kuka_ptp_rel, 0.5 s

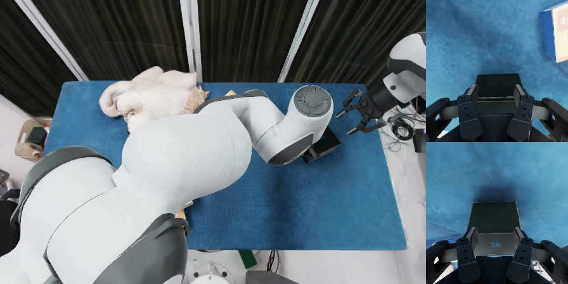R joints -42 40 19 -92 9 104 -8, 555 -430 116, -24 50 -83, -91 -42 0, 51. L joints -26 36 -22 -103 14 151 146, 481 -275 120, 11 -23 -97, 90 43 0, 51. Camera 188 -13 874, 37 0 -93, 1 -100 0

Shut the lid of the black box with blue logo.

R: PTP_REL {A1 -0.04, A2 -0.11, A3 0.00, A4 -0.12, A5 0.01, A6 0.00, A7 0.01}
R: GRIP(50.6)
L: PTP_REL {A1 -0.10, A2 -0.07, A3 0.12, A4 -0.05, A5 -0.21, A6 -0.01, A7 0.12}
L: GRIP(51.4)
